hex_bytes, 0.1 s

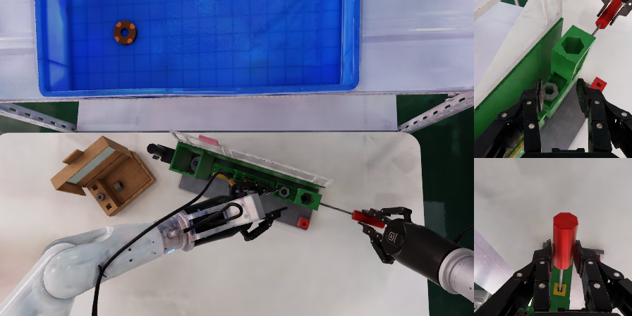R 209 777 -60, -34 90 28, -30 18 -94, 22. L 13 719 -16, 73 65 23, 31 -2 -95, 37. Camera 870, -11 99 11, 99 11 0

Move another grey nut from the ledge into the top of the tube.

800800800800800800FFF7D37F08177FB7F4815995
